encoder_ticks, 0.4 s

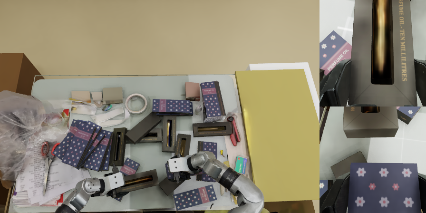R joints -54 -56 61 -4 32 19 50, 235 -46 87, -10 65 -76, 99 14 -1, 61. L joints -8 78 -25 -22 -34 15 -46, 191 127 85, 11 -67 -73, -98 -19 3, 56. Camera 77 8 1117, 38 -2 -92, -2 -100 1
1438,1415,2744,2000,2410,2262,2621,61,1960,2934,1760,1803,1665,2213,1526,56

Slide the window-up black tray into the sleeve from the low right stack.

1415,1470,2766,1985,2396,2306,2611,56,1961,2945,1768,1819,1670,2200,1519,51
